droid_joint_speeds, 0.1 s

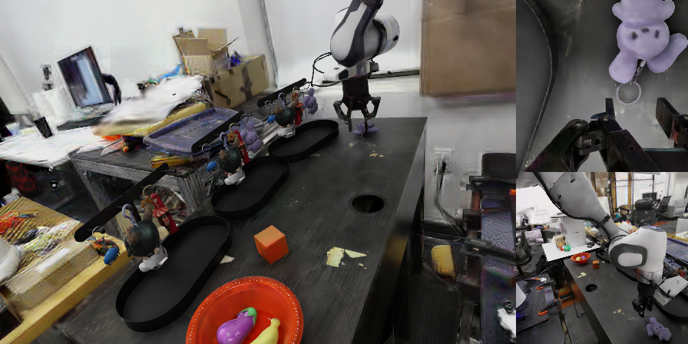R joints -45 40 9 -105 -10 144 -128, 511 -382 45, 0 0 -100, -99 -10 0, 45. Camera 243 539 449, 54 -70 -46, -84 -50 -22

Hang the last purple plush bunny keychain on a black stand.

[0.01, 0.06, -0.01, 0.02, -0.01, 0.04, 0.00, 0.49]
